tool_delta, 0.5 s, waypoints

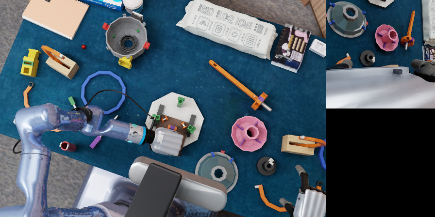R 374 1129 -39, -34 76 54, 29 -46 84, 99, tips -22 47 137, -29 165 135, -29 84 76, -47 87 73, -63 88 64. L 13 1331 82, -7 96 -26, 95 -1 -30, 41, tips 33 78 135, 38 138 133, 36 85 76, 53 87 71, 71 91 66. Camera 1363, 0 99 17, 100 0 0

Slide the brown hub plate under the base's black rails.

L540497494499501501507t500501500i500499500
